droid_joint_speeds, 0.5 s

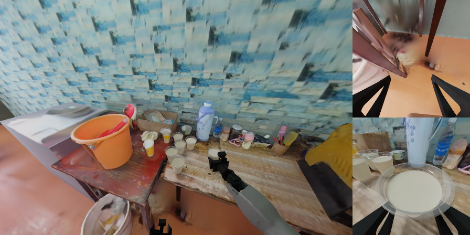R joints -1 -34 22 107 -37 -17 -21, 630 -212 60, 96 13 -25, 13 -99 0, 69. L joints -26 5 -14 -85 2 8 -18, 376 162 -301, 79 10 -61, 1 -99 -14, 90. Torso joints -392. Base. Camera 148 60 657, 88 0 -48, 0 -100 0

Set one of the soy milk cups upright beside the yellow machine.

[0.20, -0.14, -0.23, 0.07, -0.08, 0.05, 0.03, 0.27, 0.00, 0.00, 0.00, 0.00, 0.00, 0.00, 0.00, 0.01, 0.000, 0.000, 0.000, 0.000]
